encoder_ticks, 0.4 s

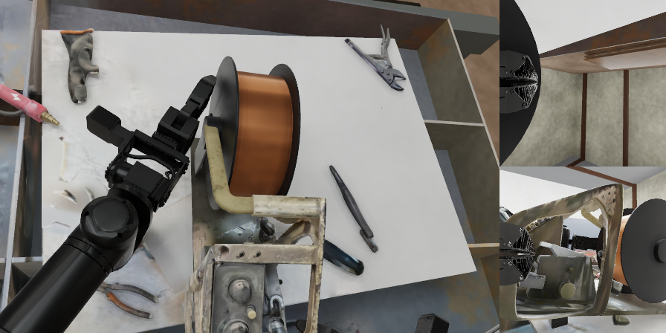R joints -17 -76 104 -131 -113 -32 41, 180 -72 178, 57 82 -5, -2 -5 -100, 0. L joints -23 29 -44 -86 125 -5 -3, 618 47 176, 86 -50 -9, 8 -4 100, 0. Camera 166 195 850, 37 -27 -89, -9 -96 26
1857,1185,3230,559,759,1686,2514,0,1782,2374,1552,1070,3474,1993,2012,0

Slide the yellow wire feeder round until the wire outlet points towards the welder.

1881,1209,3246,547,777,1657,2500,0,1766,2367,1532,1077,3479,2039,2011,0
